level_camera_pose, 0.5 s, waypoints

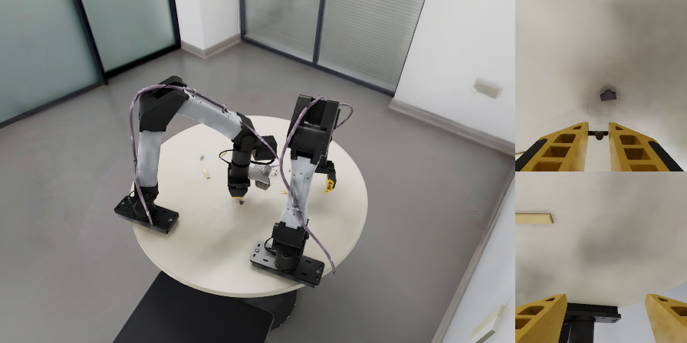R 175 802 745, -6 93 -37, 99 0 -16, 67. L -66 841 760, -13 99 -6, 7 -5 -100, 16. Camera 877, 0 70 71, 100 0 0
R544701436494593463599500484067 L483710440487599494507495400016

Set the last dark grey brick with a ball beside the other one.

R544701436494593463599500485067 L483711441484599498507499400012
